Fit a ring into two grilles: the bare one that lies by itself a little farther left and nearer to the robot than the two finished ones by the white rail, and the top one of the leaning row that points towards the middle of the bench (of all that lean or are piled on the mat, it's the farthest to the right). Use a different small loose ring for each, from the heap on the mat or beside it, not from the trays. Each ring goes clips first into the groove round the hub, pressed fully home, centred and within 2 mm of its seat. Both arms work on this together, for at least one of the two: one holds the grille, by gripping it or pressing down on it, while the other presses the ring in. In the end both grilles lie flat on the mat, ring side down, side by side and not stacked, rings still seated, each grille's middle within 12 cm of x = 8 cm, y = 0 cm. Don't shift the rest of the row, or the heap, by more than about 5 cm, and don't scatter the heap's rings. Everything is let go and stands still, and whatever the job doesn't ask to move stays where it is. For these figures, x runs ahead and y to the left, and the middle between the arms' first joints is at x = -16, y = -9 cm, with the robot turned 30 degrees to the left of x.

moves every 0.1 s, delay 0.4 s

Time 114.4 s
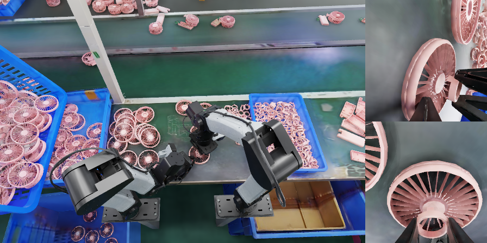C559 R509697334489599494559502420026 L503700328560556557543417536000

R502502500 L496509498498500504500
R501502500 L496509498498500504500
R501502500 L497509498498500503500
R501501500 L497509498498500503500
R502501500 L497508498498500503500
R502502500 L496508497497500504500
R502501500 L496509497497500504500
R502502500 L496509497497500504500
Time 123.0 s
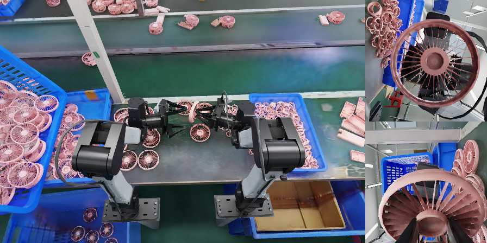C559 R506668363407506537506600498026 L495667357598509516505403525097

R501492497507497500500 L499494498504502499500
R501492497507497500500 L500495498503502499500
R501492497507497500500 L500494498504502499500
R501492497507497500500 L500495498504502499500
R501492497507497499500 L500495498504502499500
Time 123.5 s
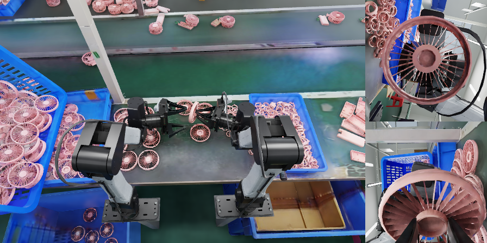C559 R506668363407505537506600499026 L495667357598508515505403522097

R501492497507497499500 L500495498504502499500
R501492497506497499500 L500494498504502499500
R501492497507497500500 L500494498504502499500
R501491497507497500500 L500495499504501499500
R501490497508497500500 L500495499504501499500
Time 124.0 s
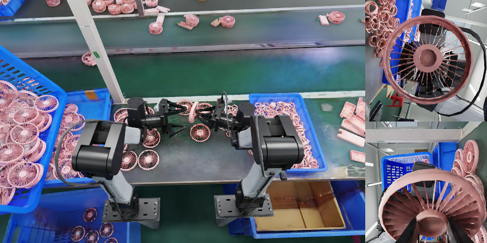C559 R506668363407505537505600500026 L495667357598508515505403523097

R501491497507497499500 L500495499503501499500
R501491497507497499500 L500496499503501499500
R501492497507497499500 L500496499
R501491497508497500500 L500496499
R501490498508497500500 L500496499
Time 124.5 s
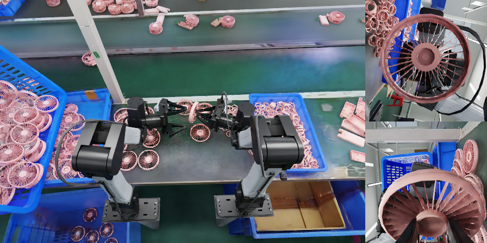C559 R506669363407505537505600499026 L495666357599508515505403522097

R501490498508497500500 L500497499
R501491497507497499500 L500497499
R501492497507497499500 L500497499
R501492497507497499500 L500498500
R501491498507497500500 L500498500
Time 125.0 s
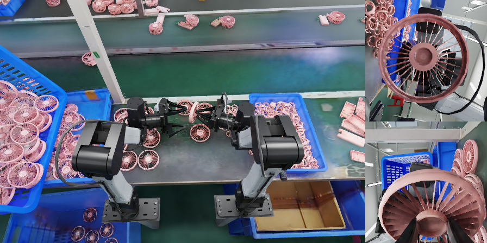C559 R506669363407505537505600499026 L495666357599507515504402520097

R501491497507497500500 L500498500
R501489497507497500500 L500498500
R501487497507497499500 L500498500
R502487497508497499500
R501487497508497499500
R501487498509497500500
R501489498509497500500
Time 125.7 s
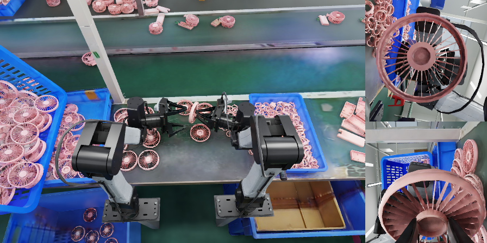C559 R506669363407506537505600498026 L495666357599507514504402520097

R501489498509497499500
R501490498509497499500
R501490498508497499500
R501490498508497500500
R501490498508497500500
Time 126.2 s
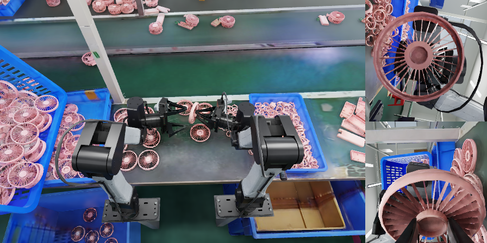C559 R506669363407506537505600498026 L495665357599507514504402519097

R501490498508497500500
R501491498508497499500
R501491498507497499500
R500492498507498499500
R500492499506498499500
R500492499506498499500
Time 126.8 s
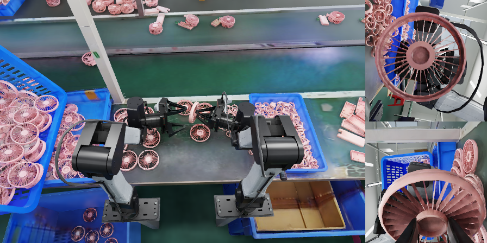C559 R506669363407505537505600499026 L495665357599507514504402519097

R501492499506498499500
R501492499506498500500
R500492499506498500500
R501492499506498500500
R501493499506498499500
R501494499505498499500
R501494499505499499500
R501494499505499500500
